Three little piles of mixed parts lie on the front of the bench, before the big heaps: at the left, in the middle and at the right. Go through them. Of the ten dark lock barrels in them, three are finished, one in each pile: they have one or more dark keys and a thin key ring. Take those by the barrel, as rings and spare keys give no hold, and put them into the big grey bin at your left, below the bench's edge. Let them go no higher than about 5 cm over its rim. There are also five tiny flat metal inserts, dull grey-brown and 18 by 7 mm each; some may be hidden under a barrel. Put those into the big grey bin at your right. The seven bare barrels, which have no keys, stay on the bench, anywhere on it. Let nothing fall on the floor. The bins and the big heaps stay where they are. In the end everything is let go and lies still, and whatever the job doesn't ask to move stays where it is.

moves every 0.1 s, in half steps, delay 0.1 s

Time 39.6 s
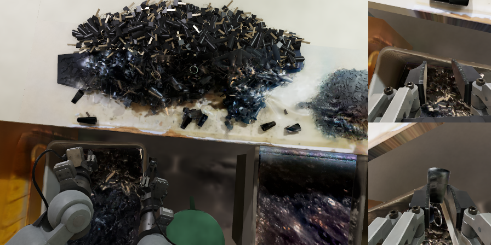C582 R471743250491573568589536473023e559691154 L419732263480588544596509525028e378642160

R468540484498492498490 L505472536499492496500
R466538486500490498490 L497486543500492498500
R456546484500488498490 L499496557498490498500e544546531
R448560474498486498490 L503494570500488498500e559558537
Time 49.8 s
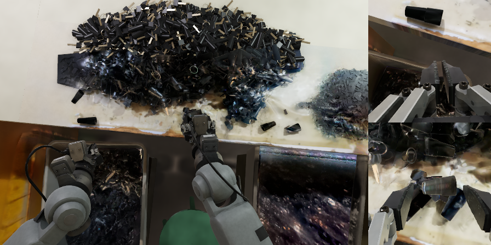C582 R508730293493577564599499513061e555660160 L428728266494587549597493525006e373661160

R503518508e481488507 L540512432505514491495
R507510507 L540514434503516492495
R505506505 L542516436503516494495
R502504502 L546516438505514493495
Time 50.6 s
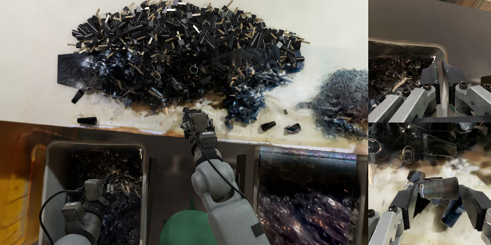C582 R508733295493577563599499512047e552660161 L445733242513583554598481506006e359666149

R502502500500500498460 L554518449503514492495
R502502500500500500460 L556522448503514494495
R500502498500500500460 L556524450503514494495
R500490498 L558526452503514494495
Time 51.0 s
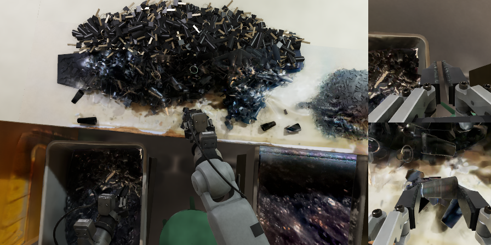C582 R508733295493577563599498512043e551658161 L456735233522580556597476496006e358669148

R499480496 L561524454503512494495
R502470498 L563524454503514494495e509532505
R511464507e498468496 L565526455503514492495e511536505
R518462514e492468499 L565526455501514492495
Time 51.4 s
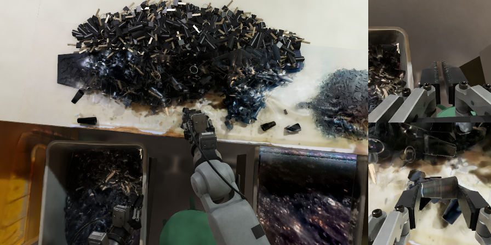C582 R508731294493578563599499513043e552656161 L467739225531576557595472487006e359673149

R524462517 L565522457501514494495
R537476523501500496490 L563522458503512494495
R550490530503500492490 L563524456503514492495
R562496530503502492490 L563526454501514492495
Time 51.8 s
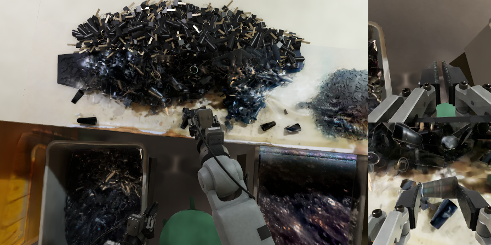C582 R513726297494577563599497513043e550653161 L479742218540572556592467477006e362678150

R545514520501502494490 L561526456501512494495e521538507
R528524517 L565526453503514494495e523542509
R515530510502500498490 L563524456503514494495
R511530507 L561524456503512494495
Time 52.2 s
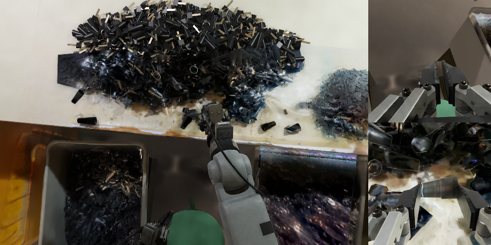C582 R521730300497577563599493513043e548656162 L492745210548568555588463468006e366685152

R507528505 L563524456501512492495
R502530504 L561526454501514492495
R500522502 L559526458503514494495
R500514502 L559528458503512496495
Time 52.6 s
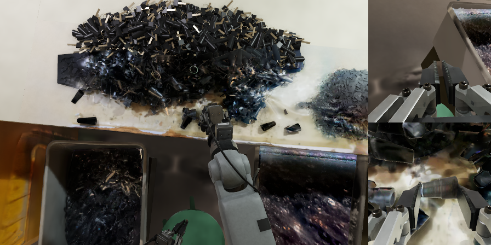C582 R522736301498577564599492513043e547660162 L504748203557563552582460459006e371690154

R501510504 L559526458501512494495e531544504
R501506504 L559526458501512494495e530546500
L559526460503512494495
Re490490501 L561524460503512494495
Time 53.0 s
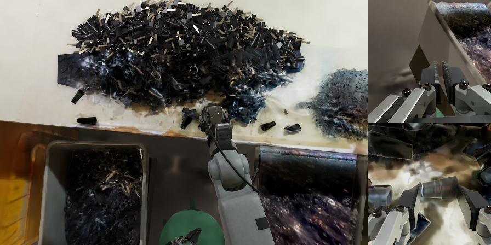C582 R522738301498577564599492513043e546661163 L516752195564559549576457451006e377697155

R500498502500500498514e490490501 L557528460501512494495
R502498500499500496510 L559526460503512494495
R500498500500502500508 L555528461503512494495
R497482494 L557528458501512494495
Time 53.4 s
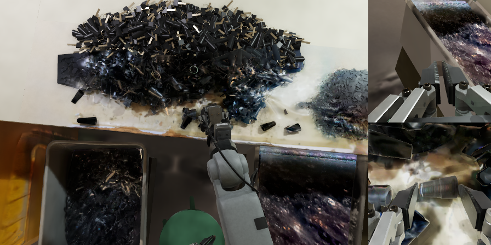C582 R522738301499577564599491512051e546660163 L528755187572553545569455443006e385703157

R500464488 L557528460503512494495e537540493
R500454488 L559524460503512494495e537542491
R486462482499508506500 L557528460501512496495
R472472473495516509500 L562524462503512496495
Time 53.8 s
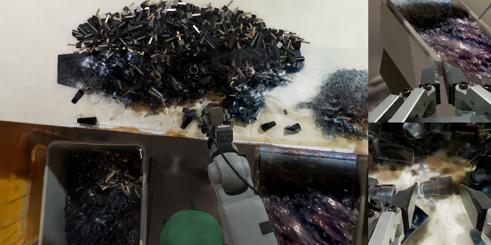C582 R522733299499577564599492510052e549656161 L540758180578548540562454436006e392710156

R466476472493516509500 L558526462503512494495
R464482474493516511492 L557528460503512494495
R469486476495518511492 L558530462503512496495
R469490478495516509495 L557526460503512496495e540538483
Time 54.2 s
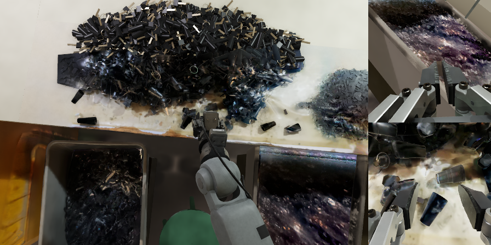C582 R516729293502580560600501496046e550652161 L554762171584542534552453429006e402715155

R469490478493516509495e490488501 L556526463503512494495e539540477
R467490478493518511495 L559528460503512494495
R465488478495518509500 L558524464503510494495
R467490478495518509495 L558528462503510494495
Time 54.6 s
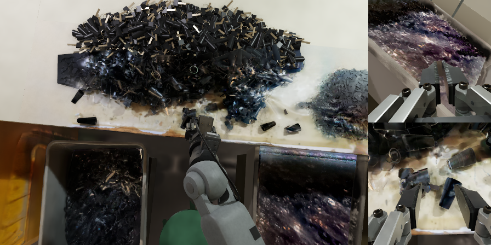C582 R511728288504583556598507482041e549652161 L566765163589536528543453423006e410721152

R463490477495518511500e497520504 L556534463503510496495
R465492478495516511500e499530504 L554536465504510498495e542538468
R460498475492518513494 L545540470502508498495e537542461
R469498476491518511495 L535544477500504498495
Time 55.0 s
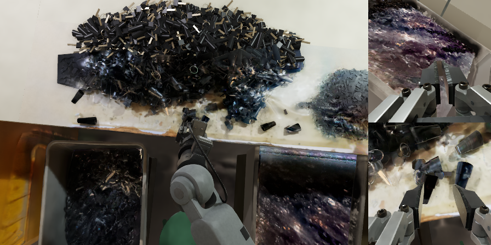C582 R506726284505585552595512471036e548655162 L575770157592532523536454419006e418726149

R469494482495514509500e491528505 L530542484
R482496486497510504500e497536504 L521530487
R482504488497504506500 L515528488
R491502495 L511526489e509524473
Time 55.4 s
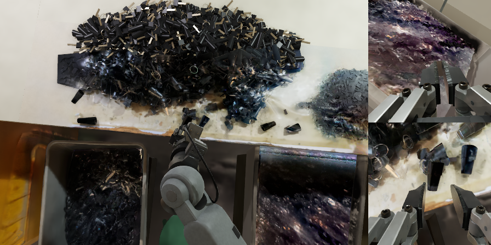C582 R502725281505587549591516462033e547659162 L580776154592532522535454419006e424730145

L511526489e506526469
Re498520502 L507522493
Re498524502 L509516495
R496506497 L509516493
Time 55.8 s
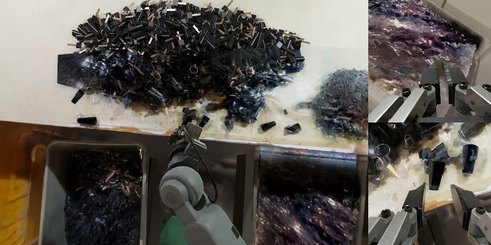C582 R501725281505587549591516462033e547661163 L582780153592532522535454419006e425734141

L509516493
R502498502 L507516491e505516479
R502496502 L503512494500502500515e502514482
L501508496498500500515
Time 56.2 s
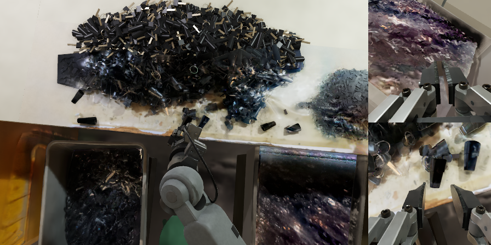C582 R501726281505587549591517462033e547662163 L583782152592532522535454418007e426735139

L500504500498500500512
L501504496
L502504498
L500506498
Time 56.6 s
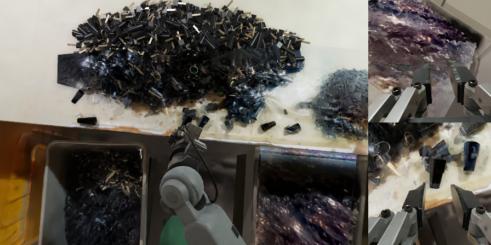C582 R501726281505587549591517462033e547663163 L584782152593531521535453419019e426736138

hold
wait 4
R499518510 L500470500
R501534520 L498440500
R501546522 L500416500
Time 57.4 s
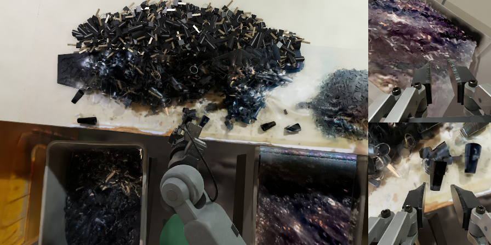C582 R501727282505587549591517462033e546664163 L583780152592533521535453419019e426735138

R502530514 L500444500e486500502
R501524510 L479456507502500500500e469502498
R500524512 L452460518501496504500
R499530510 L447450523502496502500
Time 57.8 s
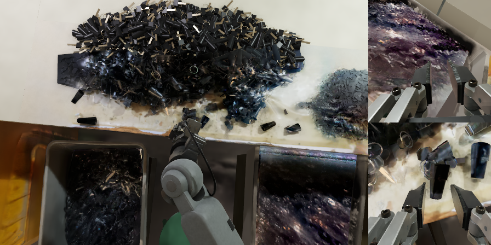C582 R501734286505587549591517462033e542666164 L580770153592533522536454419019e421734140

R501524508 L444458519502496502508
R499518506 L436478522502494504508
R499514506 L436484522502496504506
R498510502 L434484523502496504506
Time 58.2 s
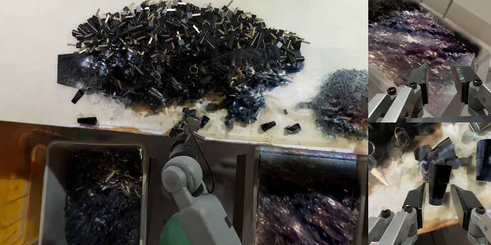C582 R501738287505587549591517462033e539668164 L568764158590536525540456420025e410732142

L431484525502494504505e436492490
L434486523501496504500e440494486
R498500500500500498468 L434486523501496504505
R498500500500500498468 L433486525502494504505
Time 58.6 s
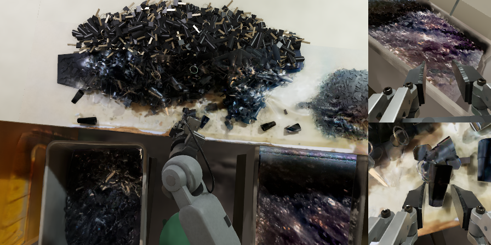C582 R501739287505587549591516461027e538669164 L555762162588538529544458421031e398729141

R498500500500500500479 L434486523502494504500
R500500500500500500479 L436486522502496504505
R500500500500500500479 L433486525503496506505
L435486525503496506500
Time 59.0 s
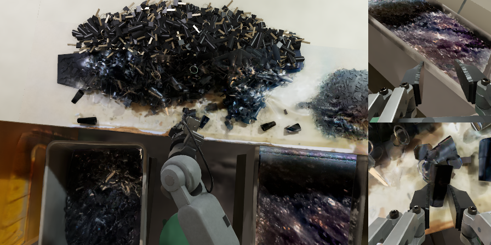C582 R501739287505587549591516462022e538669164 L542761167585541532548461422036e386725139

R500488500 L435484525502494504505e445480481
R500478498 L433486525502494504500e444480475
R500468500 L434488523501496504500
R492464503 L434486523501496504505
